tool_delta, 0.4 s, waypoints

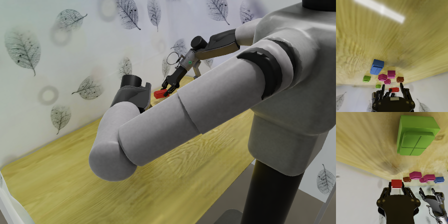R -16 579 1064, -64 71 -29, 42 0 -91, 32. L -63 568 851, 17 75 64, -98 4 21, 52. Camera 632, 0 54 84, 100 0 0

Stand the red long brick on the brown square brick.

R500500500500500500494 L503498520500503507499
